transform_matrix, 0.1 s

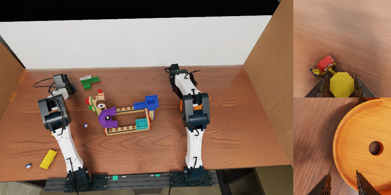R 451 -280 94, 16 -41 -90, -88 -47 6, 30. L 574 451 31, 67 24 -70, 33 -94 0, 32. Camera -150 -30 964, 56 -2 -83, -4 -100 0
right matrix: 0.444 -0.882 0.160 0.451 -0.782 -0.468 -0.411 -0.280 0.437 0.057 -0.898 0.094; gripper: 0.030
left matrix: 0.664 0.331 0.671 0.574 0.232 -0.944 0.236 0.451 0.711 -0.001 -0.703 0.031; gripper: 0.032

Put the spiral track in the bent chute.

right matrix: 0.405 -0.893 0.198 0.464 -0.787 -0.451 -0.421 -0.287 0.465 0.015 -0.885 0.090
left matrix: 0.664 0.332 0.670 0.574 0.234 -0.943 0.235 0.451 0.711 0.001 -0.704 0.030; gripper: 0.033
